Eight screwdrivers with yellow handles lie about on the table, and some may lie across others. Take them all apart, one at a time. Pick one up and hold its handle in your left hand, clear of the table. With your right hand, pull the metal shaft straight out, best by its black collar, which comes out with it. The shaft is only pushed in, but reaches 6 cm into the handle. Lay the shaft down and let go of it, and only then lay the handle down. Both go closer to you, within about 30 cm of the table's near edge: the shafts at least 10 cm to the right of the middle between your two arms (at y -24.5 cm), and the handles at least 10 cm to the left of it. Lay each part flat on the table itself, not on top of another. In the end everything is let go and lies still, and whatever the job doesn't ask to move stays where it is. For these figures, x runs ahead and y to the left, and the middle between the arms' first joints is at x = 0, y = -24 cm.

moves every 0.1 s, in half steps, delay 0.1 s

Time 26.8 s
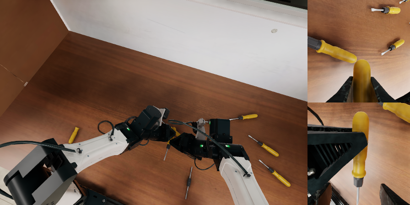C566 R521664280433570525566571477051 L522670292574566514567430476017

R463540478487502499500 L506494498
R468536472485500500500 L513490490
R470534469485498500500 L516488487499506496490
R472534468487496499500 L516488487498508494490
R472532468487494499500 L518486486498508494490
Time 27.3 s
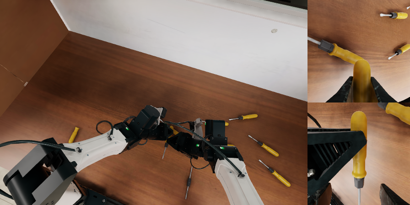C566 R519666281434570527566572476051 L520671294571568517570432477017

R472532468487494499500 L518486486498508494490
R473532470487494499500 L518486486498508494490
R473532470487494499500 L518486486498508494490
R473530470488494498500 L518484486497508493490
R475530469488496498500 L519484488499508492490
R475530469487496499500 L519484488499508492490
R475530469487494499500 L519484488499508492490
R475530469488494498500 L520484486499508492490
R473530470488494498500 L520484486497508493490
R475530469487496499500 L518486486498508494490
R500500500500500500500 L519484488500508494490
L519484488500508494490
L519484488500508494490
R491500499 L515486494500506494490
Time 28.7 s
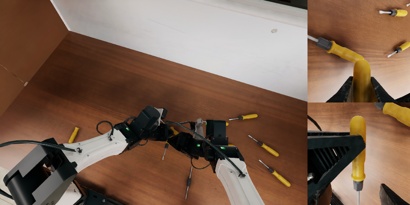C566 R520666281434570528565572475051 L521671293572568515569432477017

R488500498 L512488497
R488500498 L512488497
R490500495 L512488497
R491498495 L512488497
R497492486 L512488497
R503484480 L512488497
R508478476502498499488 L511488500
R511474474504498499488 L505490507
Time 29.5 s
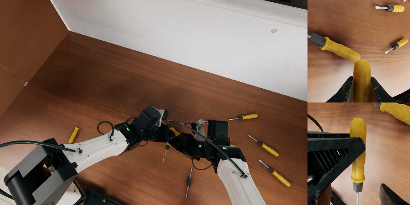C566 R521665280433570527565572474048 L522670291574567512567430476017

R508480477504498499494 L497496514
R505488479 L488504520504492505490
R501492480 L483510522503488507490
R499492481 L483510522503488507490
R500492483 L484512519503490507490
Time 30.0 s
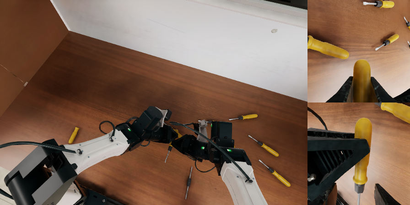C566 R522663279434570527565572476039 L525668289576564509564428474017

R500492483 L486512514503492507490
R500492483 L487512511500494506490
R498492484 L490510506500496504490
R499496486 L491508506
R499504487 L496506501
